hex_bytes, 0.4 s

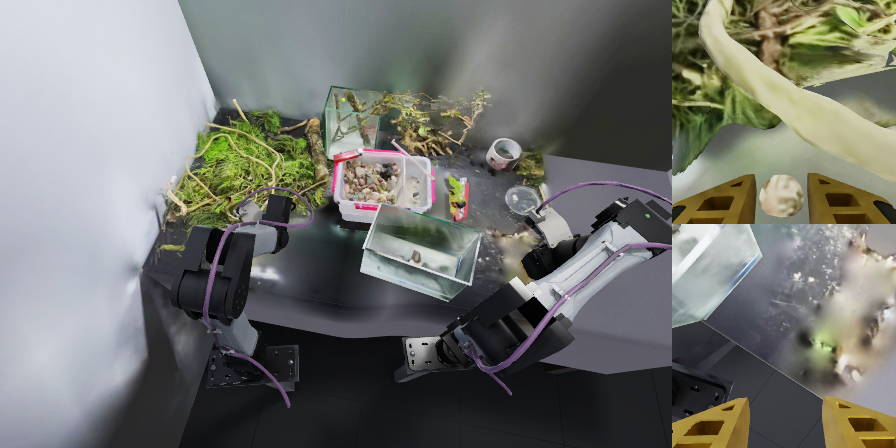R 416 673 270, -11 96 25, 91 0 41, 32. L -215 875 432, -43 79 44, 72 1 69, 22. Camera 891, 0 88 47, 100 0 0

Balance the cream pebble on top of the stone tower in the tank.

800800800800800800A718017FA7FF7F97FB7F9D5D
